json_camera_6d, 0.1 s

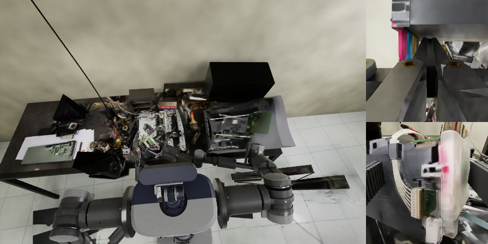R -206 156 1268, -88 -29 37, 43 -80 42, 75. L -284 206 1262, -17 -80 58, 33 51 80, 0. Camera 1300, -3 -54 -84
{"right": {"position": [-0.206, 0.156, 1.268], "rotation": [-0.175, -0.530, -0.830, 0.433, -0.798, 0.419], "gripper": 0.075}, "left": {"position": [-0.284, 0.206, 1.262], "rotation": [0.929, -0.325, -0.177, 0.329, 0.508, 0.796], "gripper": 0.000}}

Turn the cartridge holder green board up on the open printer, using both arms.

{"right": {"position": [-0.204, 0.162, 1.274], "rotation": [-0.145, -0.496, -0.856, 0.420, -0.815, 0.400], "gripper": 0.074}, "left": {"position": [-0.282, 0.209, 1.263], "rotation": [0.928, -0.330, -0.175, 0.329, 0.499, 0.802], "gripper": 0.000}}
